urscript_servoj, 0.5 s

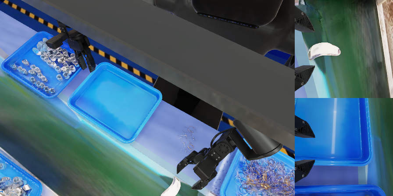R joints 53 -25 -58 -134 -17 80 61, 127 -487 94, 31 27 -91, -4 -95 -30, 47. L joints 12 14 -14 -140 22 83 13, 362 115 56, 58 -21 -79, -34 -94 0, 71. Camera 452 -5 867, -37 -19 -91, -45 89 0
servoj([0.9229, -0.4342, -1.0124, -2.3338, -0.3018, 1.4015, 1.0646]) # right
rq_move(143) # right
servoj([0.2129, 0.2440, -0.2459, -2.4509, 0.3777, 1.4493, 0.2264]) # left
rq_move(88) # left

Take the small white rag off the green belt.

servoj([0.9687, -0.4951, -0.9972, -2.2401, -0.3610, 1.3972, 1.0299]) # right
rq_move(160) # right
servoj([0.1063, 0.2304, -0.2685, -2.3274, 0.5148, 1.4834, 0.3545]) # left
rq_move(90) # left
